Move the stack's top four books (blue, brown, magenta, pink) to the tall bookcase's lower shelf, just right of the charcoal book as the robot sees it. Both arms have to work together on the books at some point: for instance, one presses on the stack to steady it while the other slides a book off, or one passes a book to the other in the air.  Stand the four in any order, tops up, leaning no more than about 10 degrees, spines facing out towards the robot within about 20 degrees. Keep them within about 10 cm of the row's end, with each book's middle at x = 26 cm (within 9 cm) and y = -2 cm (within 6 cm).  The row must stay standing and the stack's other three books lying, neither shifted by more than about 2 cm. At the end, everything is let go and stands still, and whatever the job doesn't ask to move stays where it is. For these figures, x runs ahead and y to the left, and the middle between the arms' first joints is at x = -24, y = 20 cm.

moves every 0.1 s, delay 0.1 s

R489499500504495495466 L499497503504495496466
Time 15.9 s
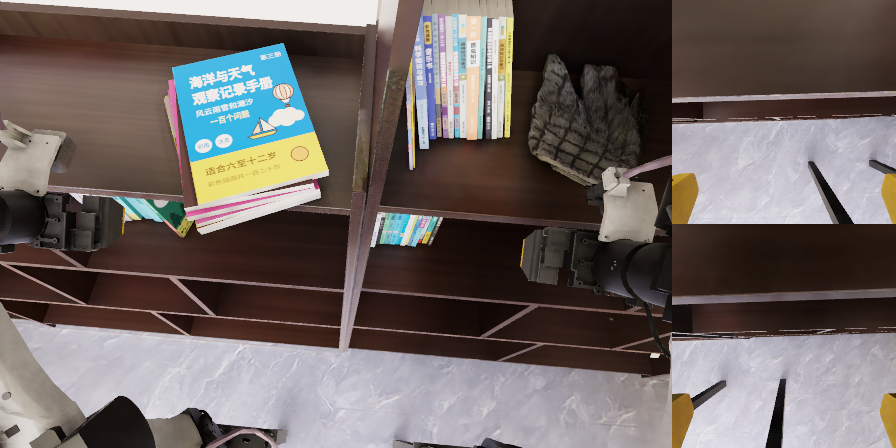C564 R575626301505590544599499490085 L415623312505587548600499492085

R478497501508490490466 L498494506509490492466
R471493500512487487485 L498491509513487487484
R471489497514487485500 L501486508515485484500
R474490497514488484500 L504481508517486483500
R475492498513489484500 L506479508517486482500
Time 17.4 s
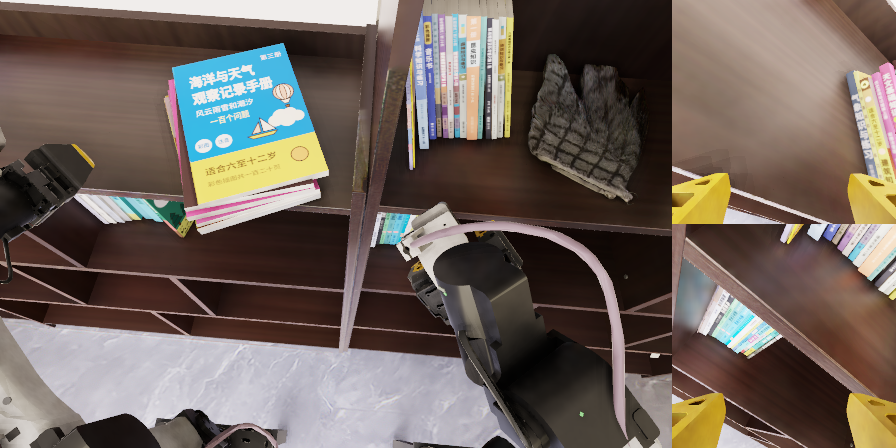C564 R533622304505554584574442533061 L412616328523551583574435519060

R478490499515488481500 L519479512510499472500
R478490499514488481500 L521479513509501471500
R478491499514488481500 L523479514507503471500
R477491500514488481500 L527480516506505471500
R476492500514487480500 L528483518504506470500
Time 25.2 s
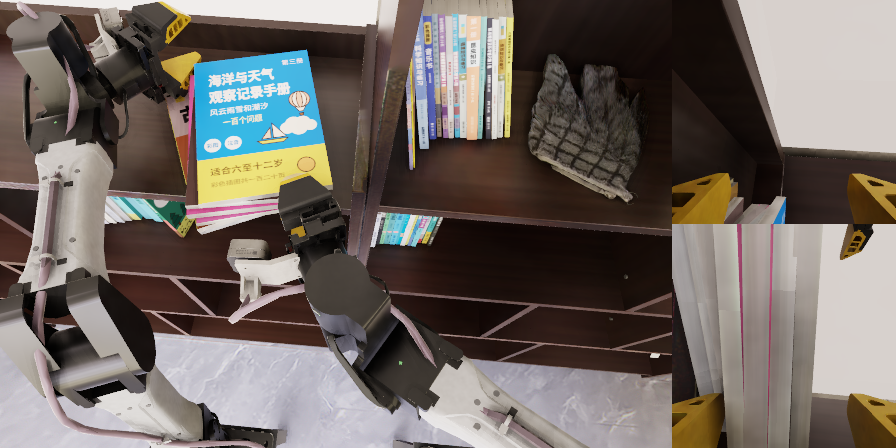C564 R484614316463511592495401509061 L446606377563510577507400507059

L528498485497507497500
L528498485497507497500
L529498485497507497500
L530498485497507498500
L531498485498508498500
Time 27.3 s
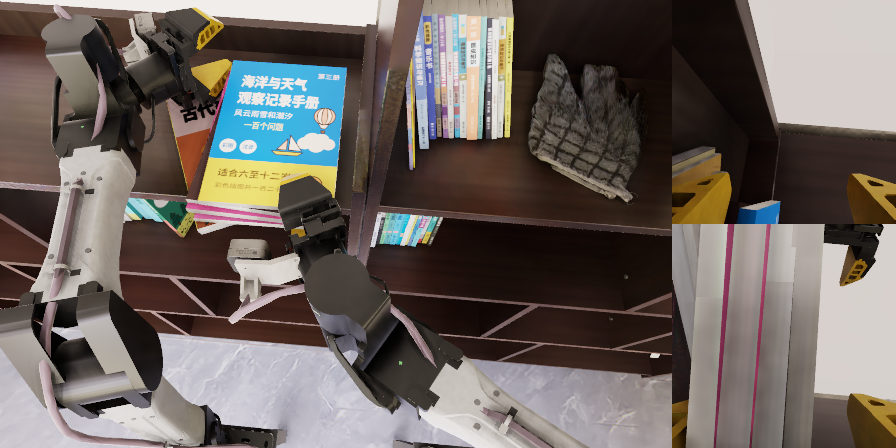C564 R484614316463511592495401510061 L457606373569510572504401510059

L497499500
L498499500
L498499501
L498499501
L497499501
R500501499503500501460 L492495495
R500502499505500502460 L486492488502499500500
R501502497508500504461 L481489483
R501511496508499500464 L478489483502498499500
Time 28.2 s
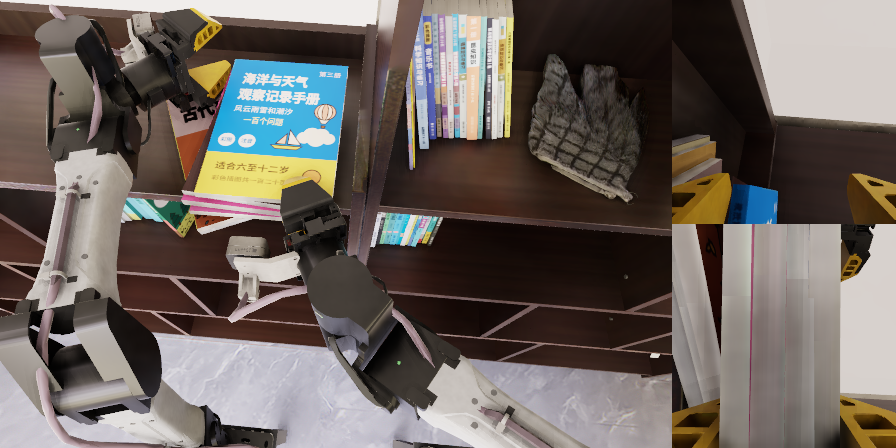C564 R484614316463504593500400504037 L457602368572508569503400508059

R501506496506499499464 L472492486502496499500
R501500496503500499464 L469496488501495499500
R501493495 L473498492501495499512
R501487494502500501490 L478499494502495499512
R502481494503499502490 L481501495502495499506
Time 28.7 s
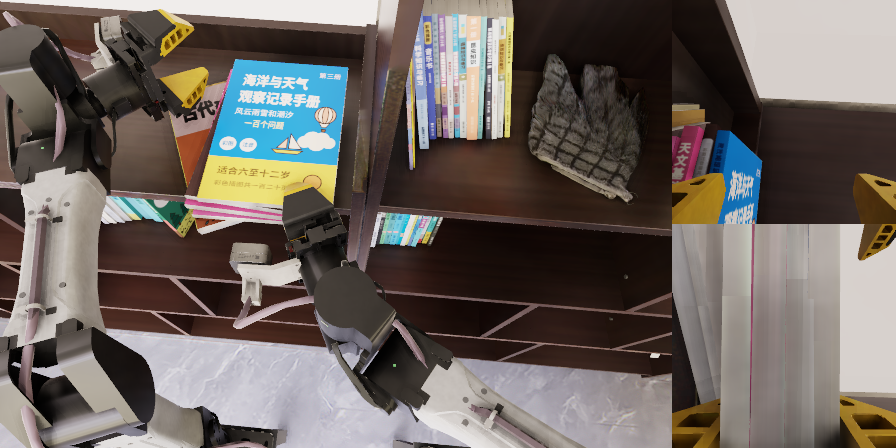C564 R484615316463502593500400502037 L451598361572504569501400505070

R504476494503498503490 L480502495501495498500
R505470492503493504490 L478503492501494498500
R505465490504488504490 L477503489501494498500
R506462488504482505490 L476503483500494499500
R504459485505479505490 L475503479500494499500
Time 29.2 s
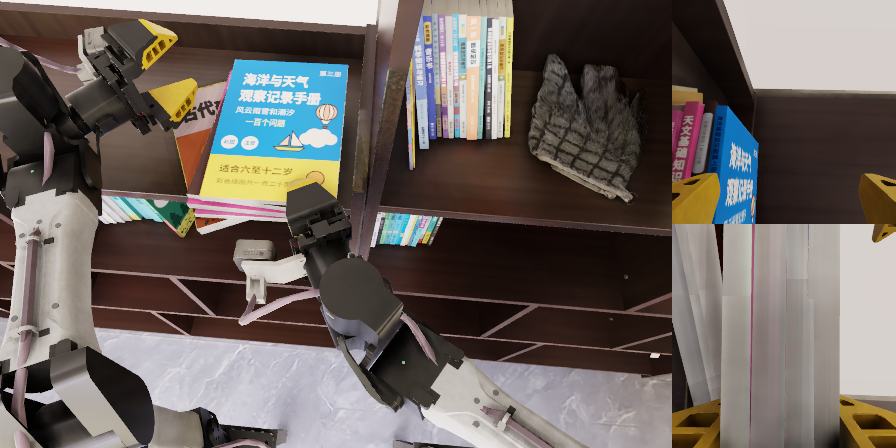C564 R486613317459505591498400505036 L447597354573501569498400503071

R501457482506475506490 L475503474500493500500
R497454479507473506490 L476504471500492500500
R494453476508470507490 L478504469500491500500
R492451472509469507490 L480504468500490500500
R490450468509467508490 L483504468500489500500
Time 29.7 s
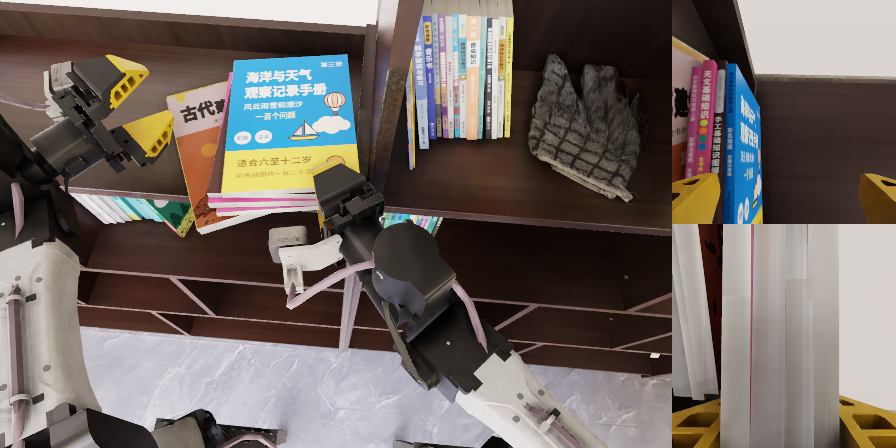C564 R493611320446509584498400509036 L443596338570500572498400502071

R489450464510465508490 L485505468499488500500
R488451461510464508490 L489506469499487500500
R488451459511463507490 L490506470499487500500
R490451460512464507490 L493506472500487501500
R491451460513465508490 L495506473500487501500
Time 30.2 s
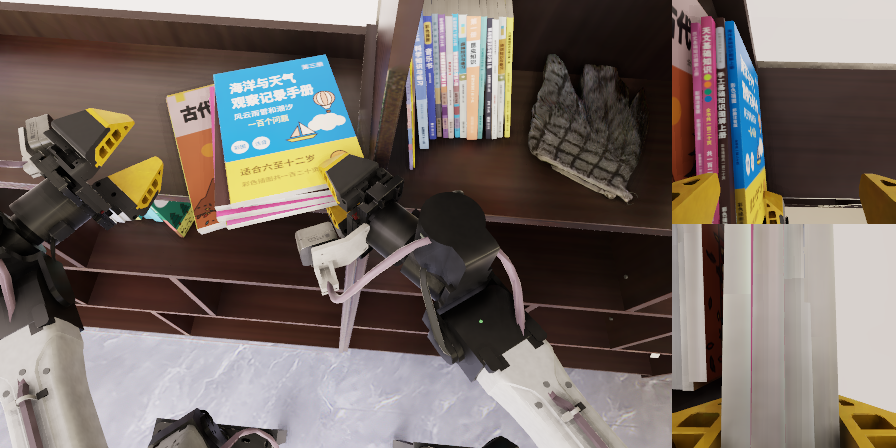C564 R494610318425509565498401513036 L445596318562500578497400502071

R492451461513465508490 L498506475500488501500
R492452462513466508490 L499506476500488501500
R492452464513471508490 L494506489500490501500
R493452464513473508490 L494506493499490500500
R495452465513475508490 L494507495498491500500
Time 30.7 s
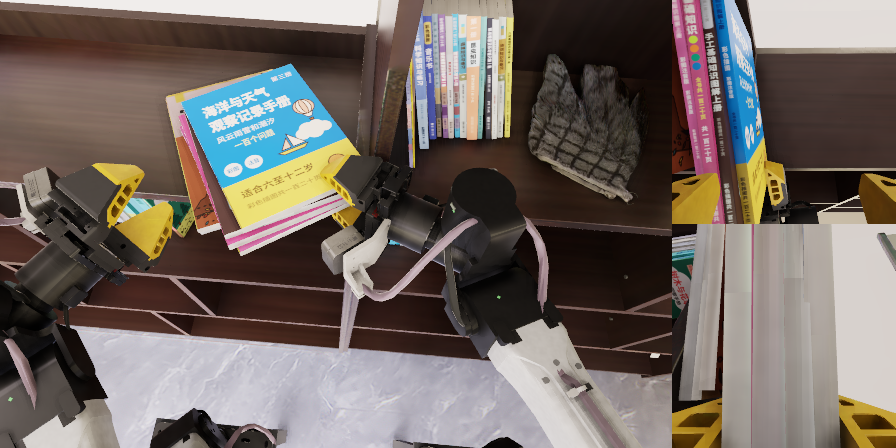C564 R494609316411507545499401514036 L451596305559499581497400501071

R497452467513476507490 L493508496498490499500
R497452469514480507490 L489504500500491501500
R498452470514485507490 L488504503500491501500
R498453472514488506490 L488506504498491500500
R499453475515490506490 L488506504498491499500
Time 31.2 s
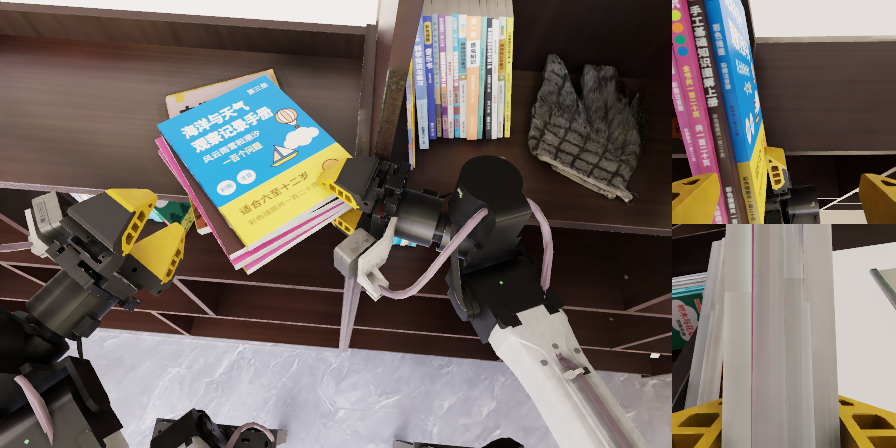C564 R493609313406505534500401515036 L455596299558499581498400501071

R500453477515492506490 L488504505499491501500
R500454478515492506490 L488504506499491500500
R501456480515494506490 L487504507499491500500
R502463483513496504490 L488504506500491500500
R503477488508498502490 L486505508499491500500
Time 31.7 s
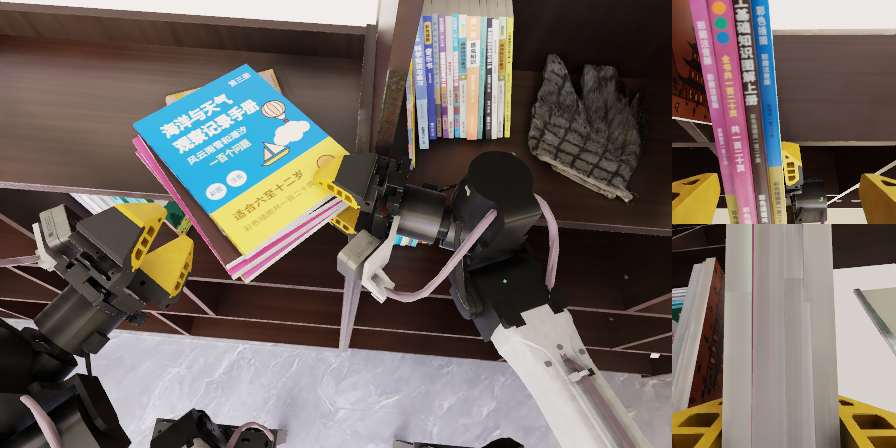C564 R492600310404498528503400506036 L458595296558499581499400500071

R503489493504500501490 L484505510498491499500
R501499500 L482504512498491499500
R501504506500504500490 L482503513499491500500
R501505508499504500490 L482503513499491500500
R501505507499504500490 L482503513499491500500
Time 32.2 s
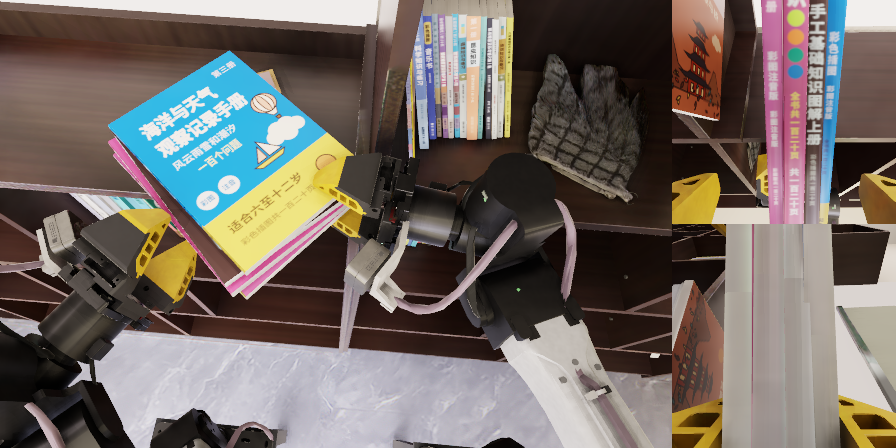C564 R493595306403496525505400502036 L458596295558499582498400500071

R500506506499503499490 L482503513499491500500
R500506505 L484503512499492500500
R500506503 L487503509499494500500
R499506502 L491502506499496500500
R499506501 L496500502
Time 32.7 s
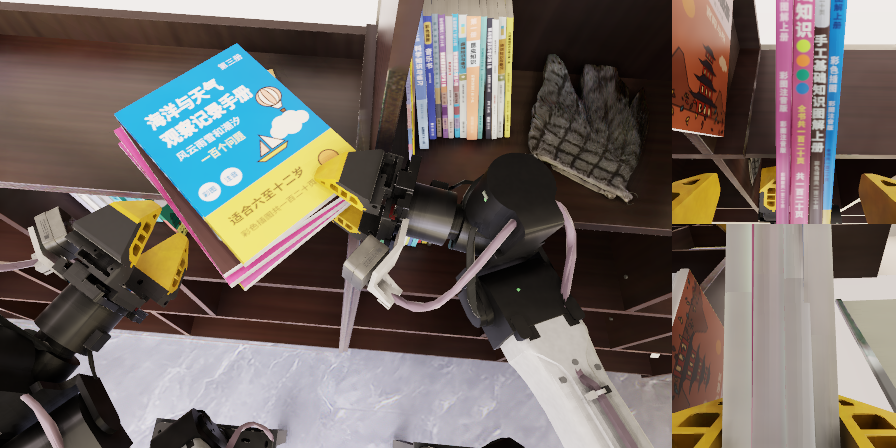C564 R493595307404496527505400501036 L454597298552500585498400501071

R499506501
R499505501 L500498499
R499505501 L501498499
R499504501 L502498499
R499504501 L502498499
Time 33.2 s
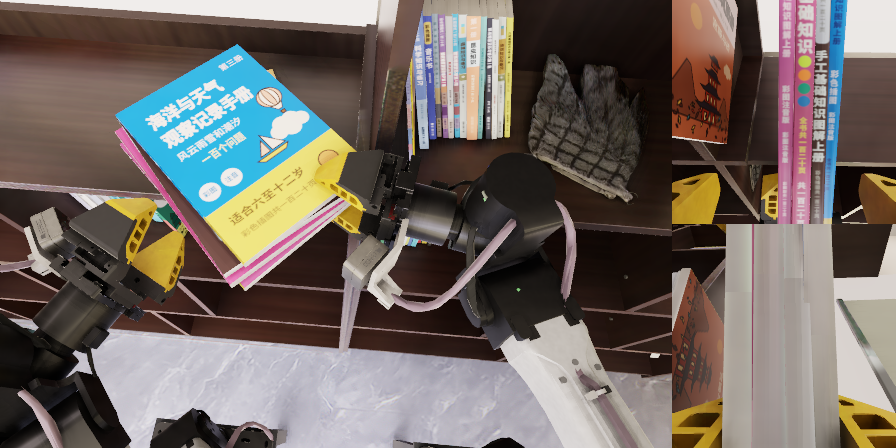C564 R493596308404496527504400501036 L453597299551500586498400502071

R499504501 L502498499
R499504501 L502498499
R499504501 L502498499
R499504501 L502498499
R499504501 L501498499
R500503500 L501498499
R500502500 L501498499
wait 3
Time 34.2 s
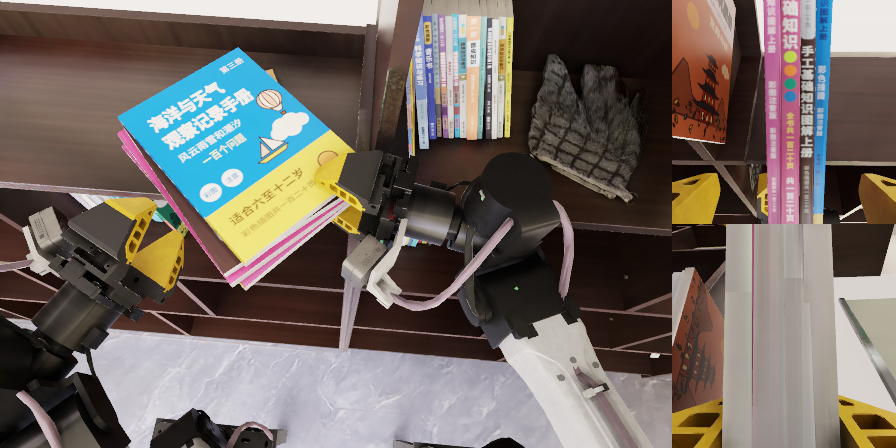C564 R493597308404497527504400502036 L454597298551500586499400501071

hold
L506500507500505500500
R500500500501499500490 L512499513500510500500
L516499519500513500500
R500500500501498499490 L517498520500514500500
R500499499502497499490 L518497519501514500500
R501498499503497499490 L517496518501513500500
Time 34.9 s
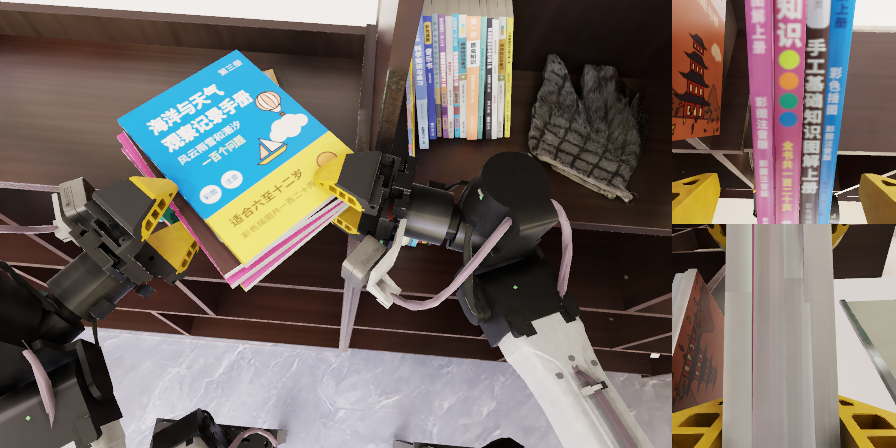C564 R493598308403498525503400502036 L460597306567501574498400503071

R501495499503498500490 L513497511501509500460
R501493499 L507497504501504500460
R501493499 L504497500501502500460
R501493499 L504496497502501500462
R501493499 L505496497502501500463
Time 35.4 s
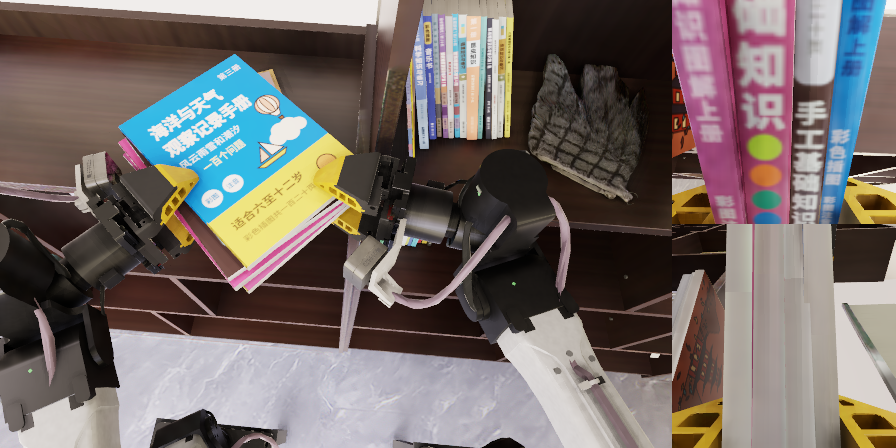C564 R493598308403498525503400502036 L461597309571501571498400503037

R501493499 L504496497501501500463
R500495499501499500540 L504498498
R499495499501499500540 L503498498
R499499499500500500540 L503497498
R498515501494500499520 L502496497504500503490
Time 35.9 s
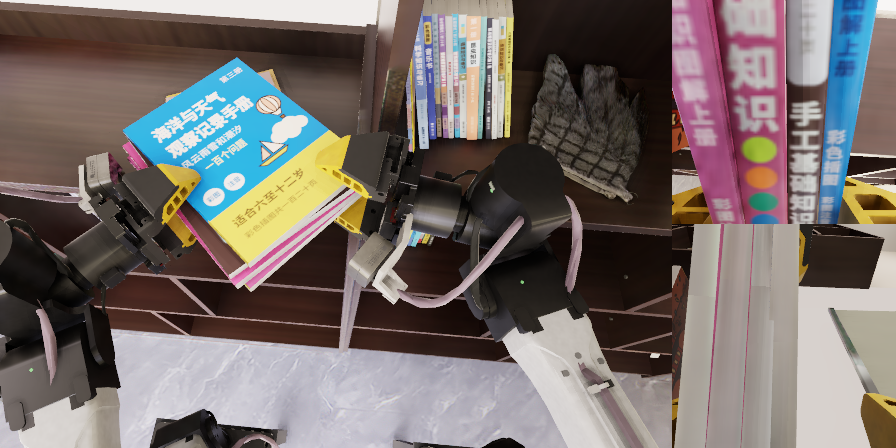C564 R493592307403494524505400493080 L462598310571501570495400507037

R498517503493500498514 L501496498504500503490
R497521505491500498505 L500496498504500503490
R497521506491501498500 L500495498503500502490
R497519506493501498500 L500496498
R498518507493501498500 L500496498
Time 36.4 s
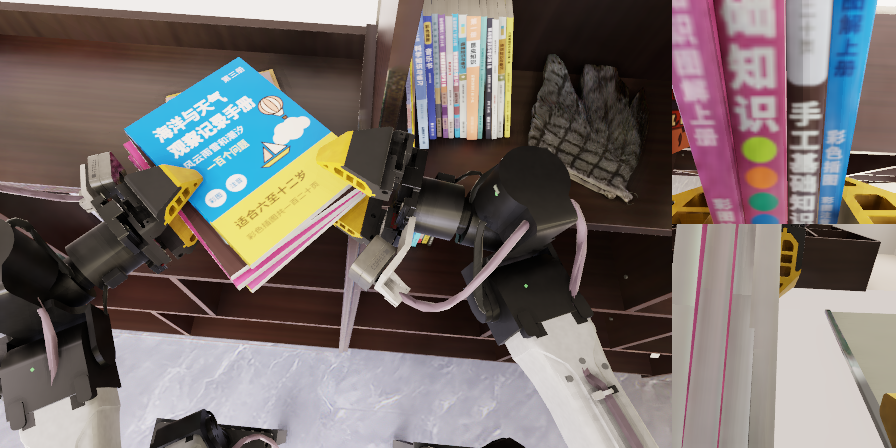C564 R494593306403495523504400495094 L462598310571501570497400505037

R501515506495501499500 L500496498
R503513504497501499500 L500496498
R506509501 L500496498
R510505500 L501496498
R524501500500504500500 L501497498
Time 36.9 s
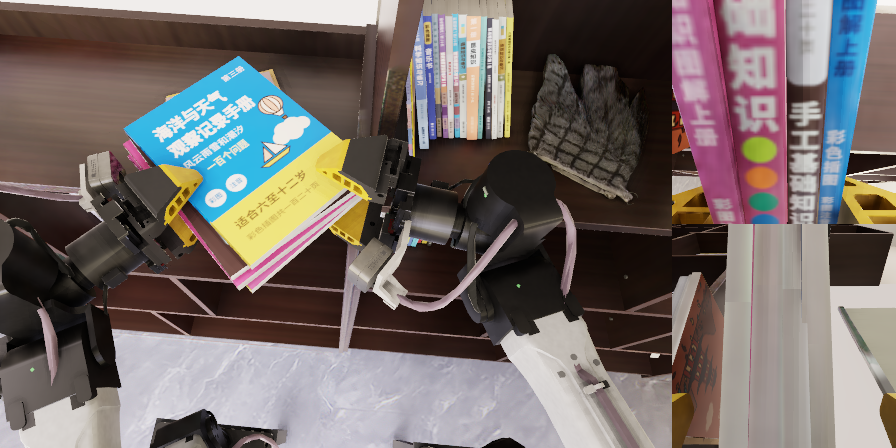C564 R495599308403498525503400501094 L462598309571501570498400504037

R536498499500507500500 L501497498
R531494495501506500500 L500497498
R531494493500507499500 L500498499
R535498494498509499500
R529498496500508499500
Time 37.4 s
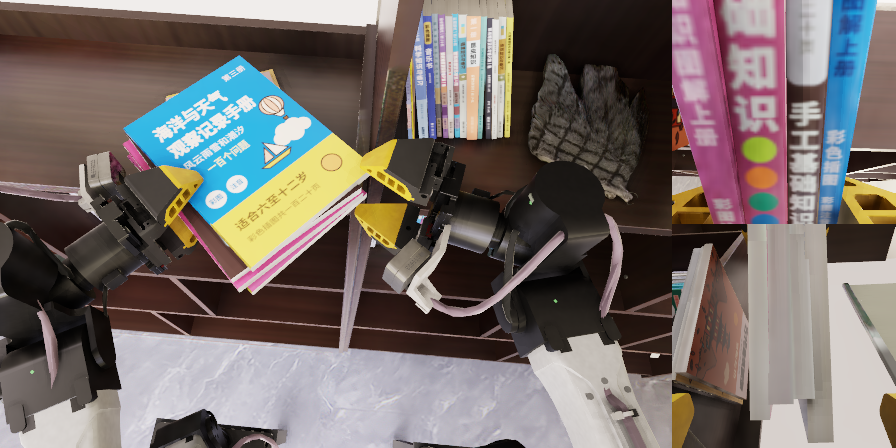C564 R509599308407500538502400505094 L462597309572501570498400504037

R530498494499511498500 L506502488507503503490
R535502494496515498500 L512505477514505505490
R529500496499513498500 L512509477510505503490
R525498497501512498500 L516518476504506501490
R525502499498513498500 L516524480502504500490
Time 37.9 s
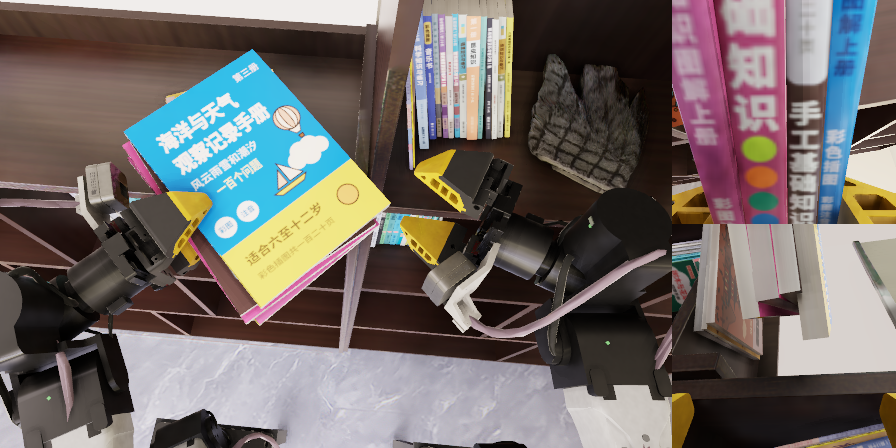C564 R519599305413504550502401512094 L468595298578494562507402482037

R528503500497516497500 L515526483504501500490
R530502498497517497500 L517525483507500500490
R531501498498518497500 L519524484510500499490
R530499499499517496500 L515522489509498498490
R532500499497518496500 L512523495510497497490
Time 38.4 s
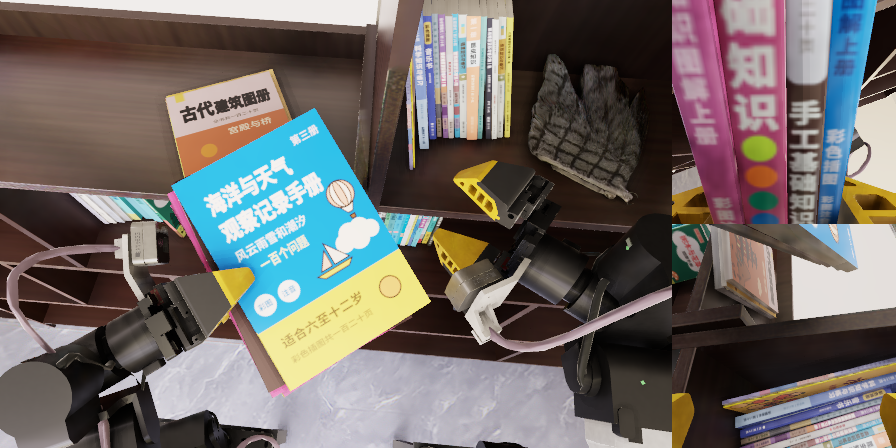C564 R532603304427513567505403524094 L481603279588489546510409461037

R535499499496519496500 L510523499512496496490
R529493499500516496500 L503520509508493494490
R531488497501516495500 L504521512510492495490
R536489495498518495500 L507522513514492495490
R541490495496520496500 L513528516516493497490
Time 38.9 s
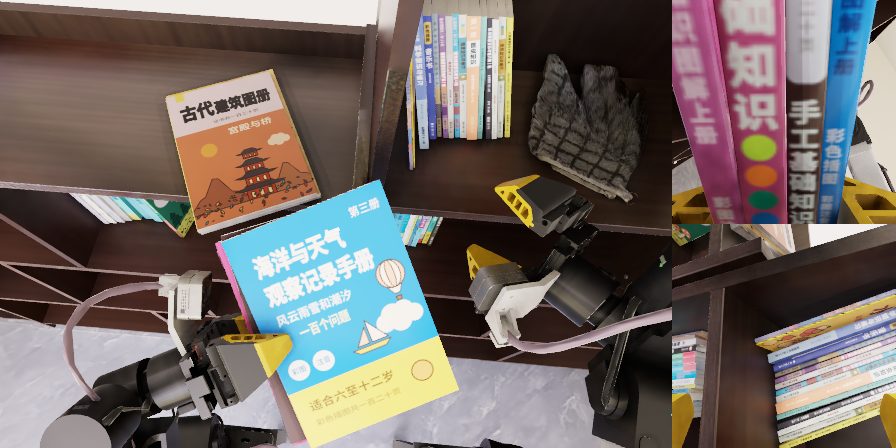C564 R543608303443524579511407536094 L489611270593483532505417444037

R540490496496519496500 L517531520516493499490
R530489497499514496500 L511525526512489499490
R527490498499511496500 L513525533511486502490
R528492497496511497500 L517527538510484504490
R530493498495512498500 L522531538509485507490
